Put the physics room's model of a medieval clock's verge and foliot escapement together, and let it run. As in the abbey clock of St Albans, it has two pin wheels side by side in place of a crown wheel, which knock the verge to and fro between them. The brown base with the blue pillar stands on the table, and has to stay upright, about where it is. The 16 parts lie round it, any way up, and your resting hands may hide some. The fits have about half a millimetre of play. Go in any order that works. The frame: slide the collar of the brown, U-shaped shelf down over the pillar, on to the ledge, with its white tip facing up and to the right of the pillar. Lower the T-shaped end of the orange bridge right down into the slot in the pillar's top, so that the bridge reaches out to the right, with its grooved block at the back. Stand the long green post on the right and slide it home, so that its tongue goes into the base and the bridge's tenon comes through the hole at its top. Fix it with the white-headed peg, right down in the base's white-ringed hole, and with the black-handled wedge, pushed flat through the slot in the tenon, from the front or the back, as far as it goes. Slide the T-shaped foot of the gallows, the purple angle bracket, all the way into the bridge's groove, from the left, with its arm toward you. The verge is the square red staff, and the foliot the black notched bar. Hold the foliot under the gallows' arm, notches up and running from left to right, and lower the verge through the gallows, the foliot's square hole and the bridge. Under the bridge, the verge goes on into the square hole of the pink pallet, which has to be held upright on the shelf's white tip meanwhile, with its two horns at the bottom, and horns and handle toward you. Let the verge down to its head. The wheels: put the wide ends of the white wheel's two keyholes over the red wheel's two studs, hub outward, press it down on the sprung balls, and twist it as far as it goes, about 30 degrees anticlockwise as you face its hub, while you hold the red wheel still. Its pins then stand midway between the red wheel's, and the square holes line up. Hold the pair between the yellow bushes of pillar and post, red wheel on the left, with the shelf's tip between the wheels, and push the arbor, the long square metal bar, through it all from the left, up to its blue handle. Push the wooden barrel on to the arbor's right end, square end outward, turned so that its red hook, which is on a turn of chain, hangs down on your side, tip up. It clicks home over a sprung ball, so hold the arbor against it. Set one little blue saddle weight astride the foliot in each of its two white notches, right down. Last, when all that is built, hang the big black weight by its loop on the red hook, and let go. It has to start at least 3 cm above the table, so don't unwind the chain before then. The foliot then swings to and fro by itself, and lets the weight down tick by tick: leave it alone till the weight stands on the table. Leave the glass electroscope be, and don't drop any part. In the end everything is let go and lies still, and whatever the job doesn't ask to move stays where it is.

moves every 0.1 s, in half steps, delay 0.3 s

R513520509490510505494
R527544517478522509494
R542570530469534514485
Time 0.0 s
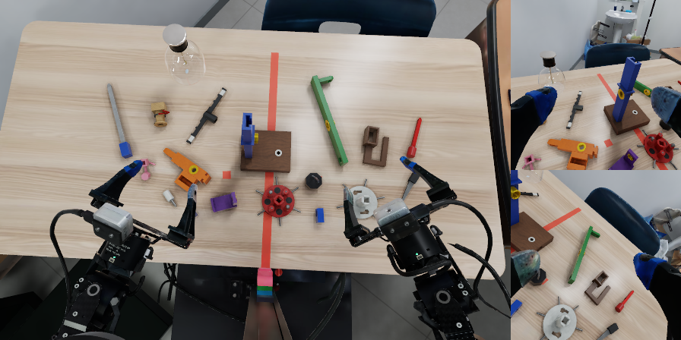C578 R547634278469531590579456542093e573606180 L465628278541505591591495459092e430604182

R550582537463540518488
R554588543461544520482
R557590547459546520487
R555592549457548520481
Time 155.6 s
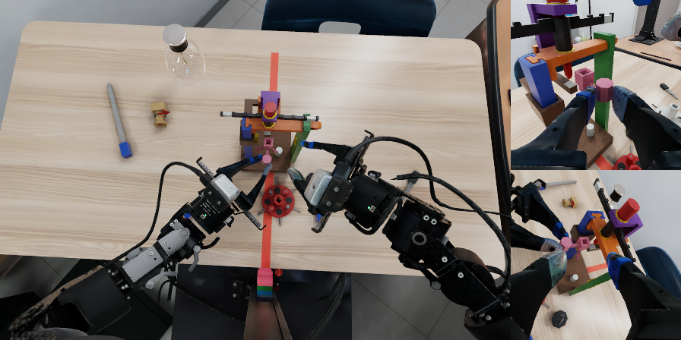C578 R513626285433546558546463581040e584607216 L506642287573499569569504427016e431620219

R482452543460532504495
R482466543462530504495
R476496539478518503500
R472516536494506502500e486484535
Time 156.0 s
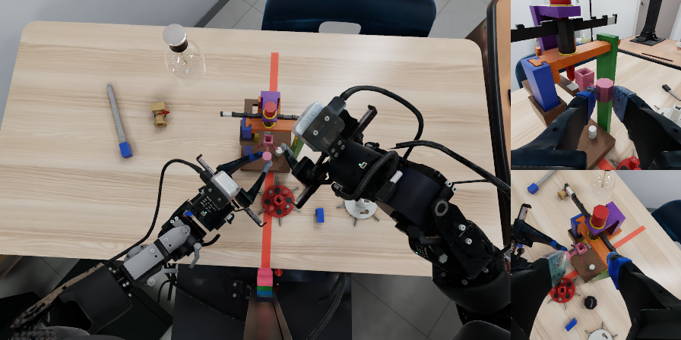C578 R512619291446564555565490575039e576612230 L506642287573499569569504427016e431620220

R483522515e503486514
R498512504
R504504504
R504504502
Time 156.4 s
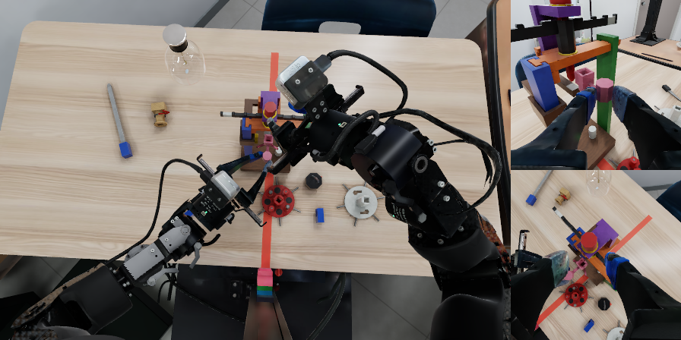C578 R507619298450570551573502569035e569610241 L506642288573499569569504427016e431620220

R504502502
R502502500
hold
hold
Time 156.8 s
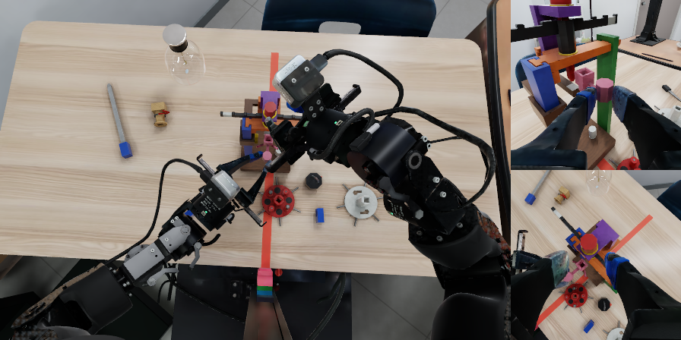C578 R507619298451570551573501568035e569610242 L506642288573499569569504428016e431620220

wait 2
R496508506
R491514511
R489516511
R488510505
R490508505e504492506
R490510507e504490506
R492510508
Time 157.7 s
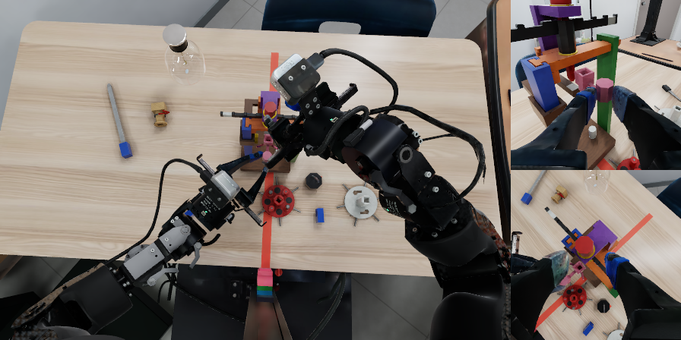C578 R506621300451571552574501568035e569610242 L506642288573499569569504428016e431620220

R494510508
R494506504
R492504502
R494502500500498500465
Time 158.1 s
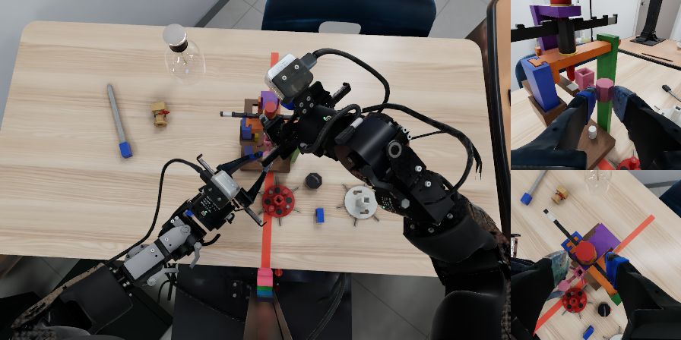C578 R505623301451571551573501568035e569609243 L506642288573499569569504428016e431620220

R494500500500498500465
R496498500500498500479
R498500500500498500484
R498500500500498500484
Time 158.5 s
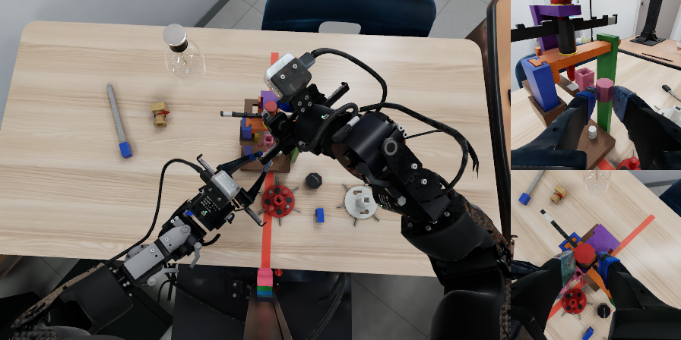C578 R504624302451571551573502568020e568609243 L506642288573499569569504428016e431620220

R498500500500500500484
hold
hold
hold
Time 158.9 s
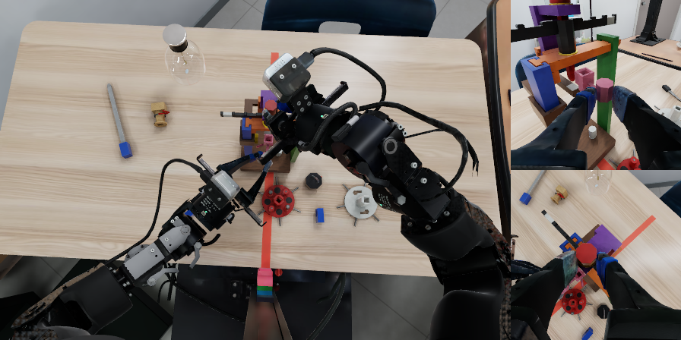C578 R504624302451571551573501569018e568609244 L506642288573499569569504428016e431620220

hold
R500488500
R500478500
R500472500
R500470500
R500470500
R500470500
R500478500e510482507
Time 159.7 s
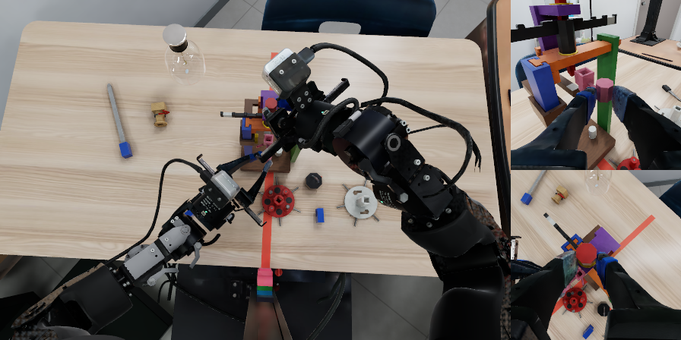C578 R504622302451572550573502568018e568608245 L506642288573499569569504428016e431620220

R500488500e510486505
R500494500
R500496498
hold
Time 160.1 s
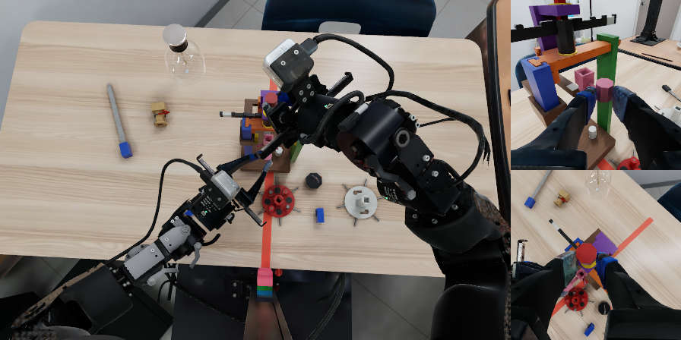C578 R504618302451571550573502568017e568606247 L506642288573499569569504428016e431620220

hold
hold
hold
L500500502504496498490
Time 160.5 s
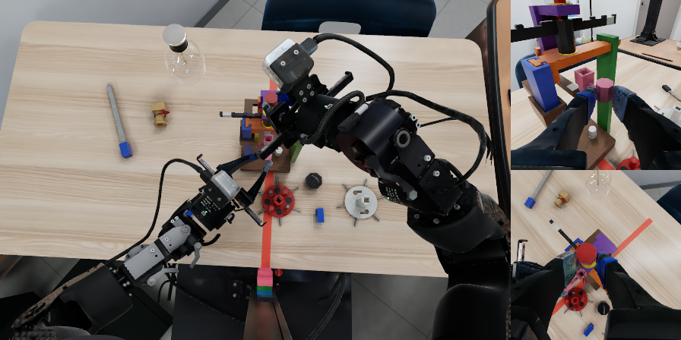C578 R504617302451571550573502568017e569605247 L506642288573499569569504428016e431620220

L500500504508492496490
L501500510508492498490
L501500514
L501498510
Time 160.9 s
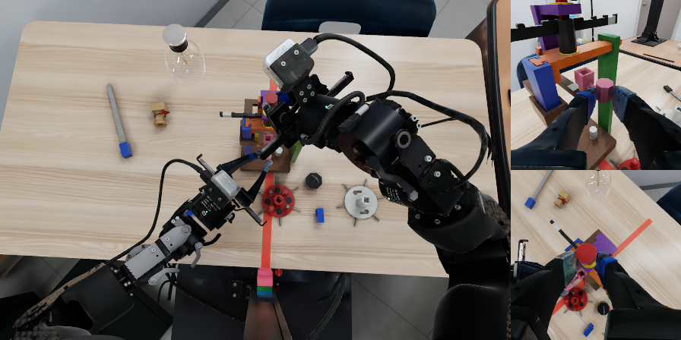C578 R504617302451571551573502569017e569605247 L506642288571497570570504429016e432620220

L501498512
L501500514
L501500512
L501498512
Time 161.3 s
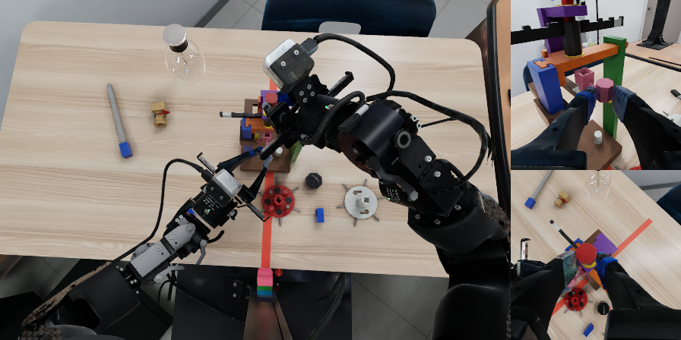C578 R504617302451571551573501569017e569605247 L506642290569495572572505431016e434622220

L501500512
L501502512
L500502508
hold
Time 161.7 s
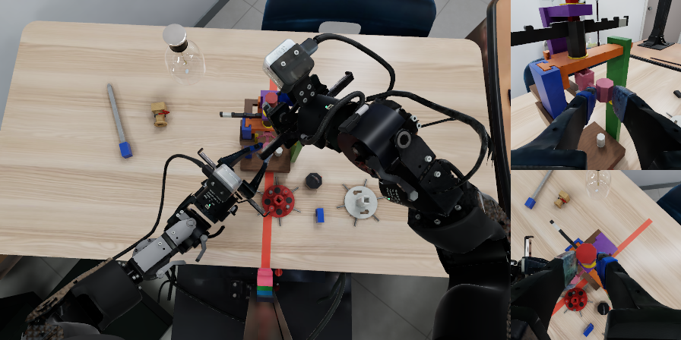C578 R504617302451571551573501569017e569605247 L506643293570495572572506431016e434622222

hold
hold
hold
R500502498502502500490
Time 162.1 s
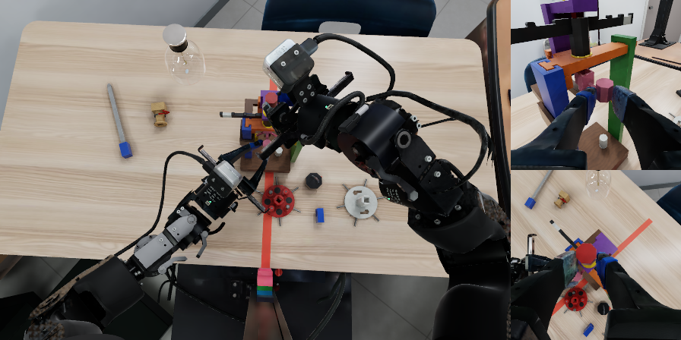C578 R504617302451571551573501569017e569605247 L506643294569495572572506431016e435622222

R500504496504504498490
R502510498
R502516500
R502518500
R502518500e508494498
R502520500e510494497
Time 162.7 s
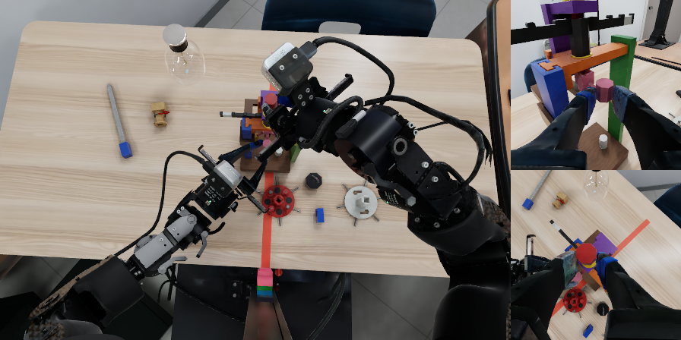C578 R504617302452570553574500568017e569605246 L506643294569495572572506431016e435622222

R502516500
R502514502
R502518502
R502516502
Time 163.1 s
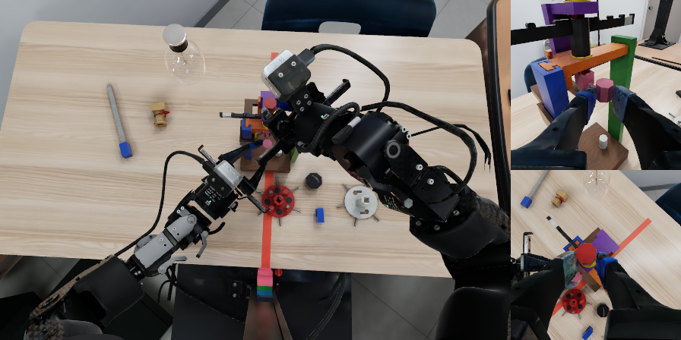C578 R504620301452570553573499568017e570605245 L506643294569495572572506431016e435622222

R502520500
R504522500
R502520500
R502514502
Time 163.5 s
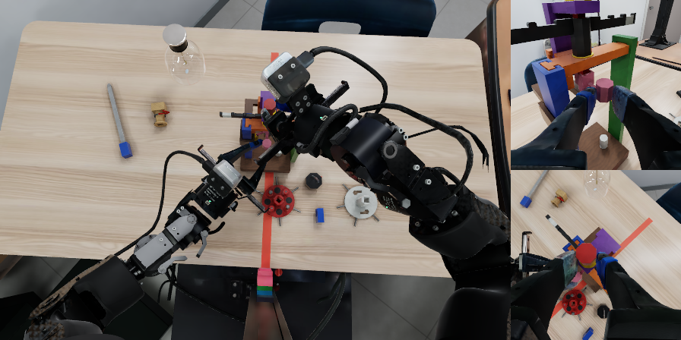C578 R504622301452570553574500568017e571606245 L506643294569495572572505431016e435622222

R502510502
R504508502
R504508502
R502508502
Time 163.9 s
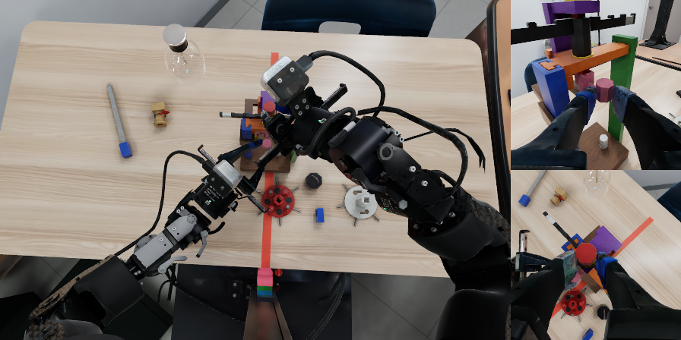C578 R504623301452570553573500568017e571606244 L506643294569495572572505431016e435622222

R502508500
R500500500500500500490
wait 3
R502504502
R506508502498502502490
R506508502
R504508500
R504508500
R500500500500500500490
hold
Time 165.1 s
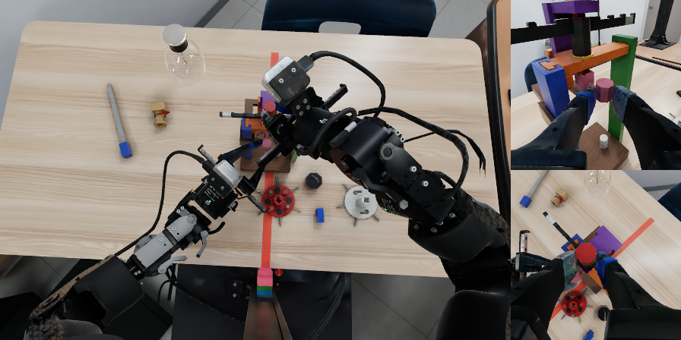C578 R504624302451569553573500568017e571607244 L506643294569495572572505431016e435622222

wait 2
R502504500
R504508500
R504508500
R500500500
hold
R500498500
hold
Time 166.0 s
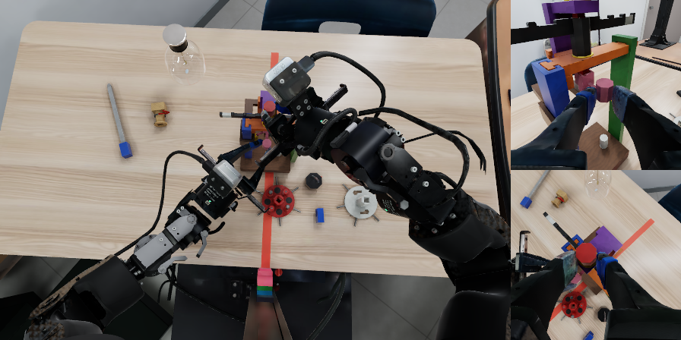C578 R504624302450568553573500568018e571607243 L506643294569495572572506431016e435622222

R504504498
R506508498
R504506498
R504506498
R504506498
R504506498
R504506498
R504506498
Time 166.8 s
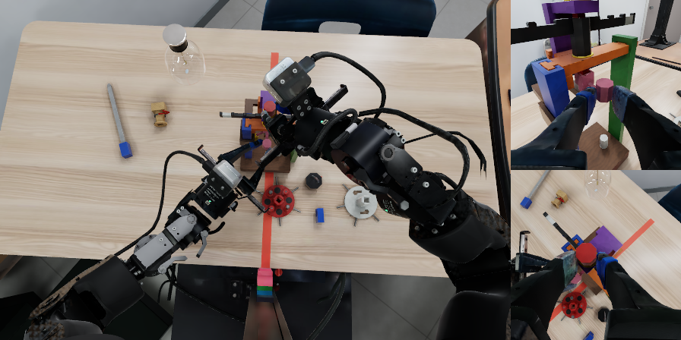C578 R504624302450568553573501568018e571607243 L506643294569495572572506431016e435622222

R504506498
R504506498
R504506498500500500490
R506508498
R506508498
R504506498
R504506498
R504506498
R504506498
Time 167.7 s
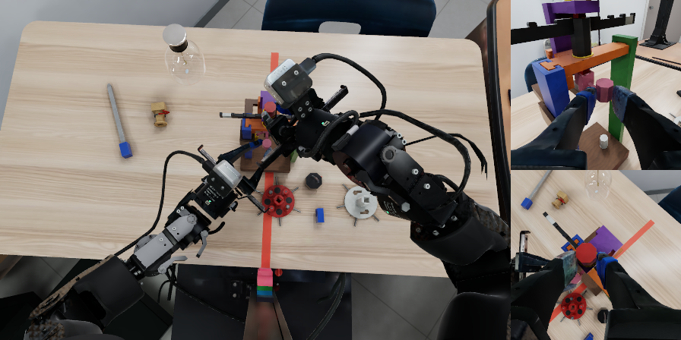C578 R504624301449567554573501568018e572607243 L506643294569495572572506431016e435622222

R504506498
R504506498
R504506498
R504504500500500500514 L500500500500500500514
R502500500
R502500500500500500507
R500496500 L500504500498500500493
R500496500500500500506
R500496500500500500507
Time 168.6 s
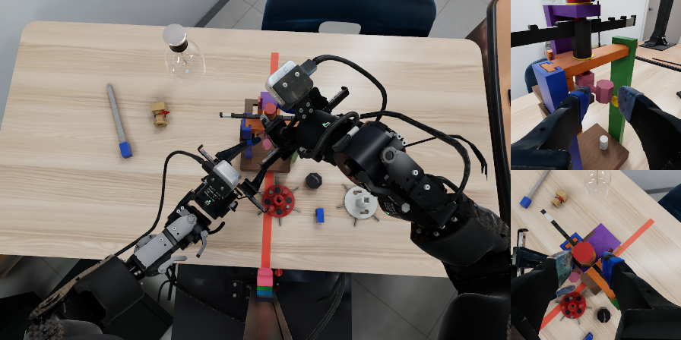C578 R504625301449568554573500568029e572607242 L506643294569494572572506431028e435622222

R498496500500500500505 L500500500500500500505
R498496500 L500500500500500500505
R498496500
hold
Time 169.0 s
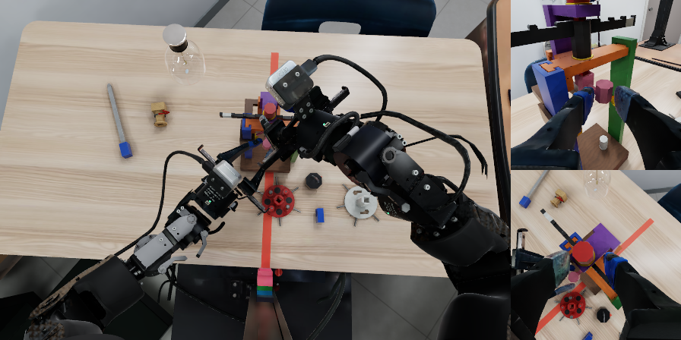C578 R505625301450568554573500568033e572607242 L506643294569494572572506431022e435622222

hold
hold
R506490494 L494502496
R513482485 L489502491
